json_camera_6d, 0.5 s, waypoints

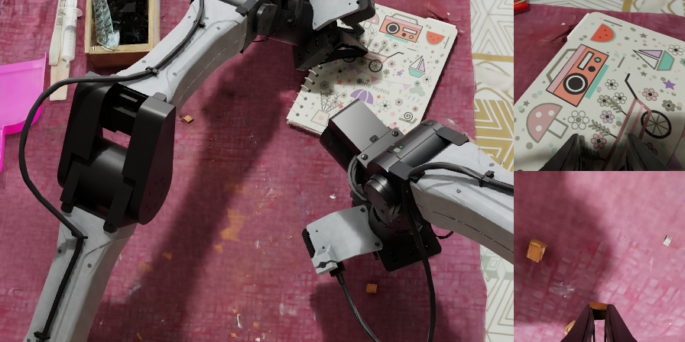R 157 85 823, 7 37 93, -34 -86 37, 10. L 137 -181 940, 84 12 52, 9 93 -36, 30. Camera 840, -6 -36 -93
{"right": {"position": [0.157, 0.085, 0.823], "rotation": [-0.936, 0.345, -0.068, -0.345, -0.864, 0.366], "gripper": 0.010}, "left": {"position": [0.137, -0.181, 0.940], "rotation": [0.528, -0.353, -0.772, 0.090, 0.927, -0.363], "gripper": 0.030}}

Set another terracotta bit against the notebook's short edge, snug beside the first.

{"right": {"position": [0.136, 0.039, 0.842], "rotation": [-0.993, -0.078, 0.083, 0.102, -0.932, 0.348], "gripper": 0.000}, "left": {"position": [0.132, -0.169, 0.967], "rotation": [0.571, -0.368, -0.734, 0.104, 0.919, -0.379], "gripper": 0.029}}
